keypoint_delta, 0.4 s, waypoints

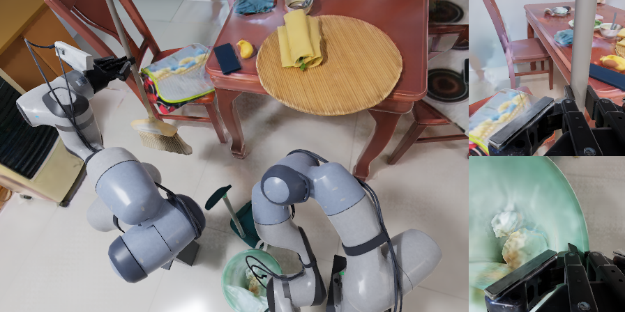R 2 1289 120, -6 89 45, 99 12 -11, 7. L -428 594 726, 53 29 80, 84 0 -55, 18. Camera 1498, -13 86 50, 99 15 0

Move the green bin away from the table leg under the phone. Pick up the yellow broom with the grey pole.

R501501499504500500495499501 L500498500485500510515500490
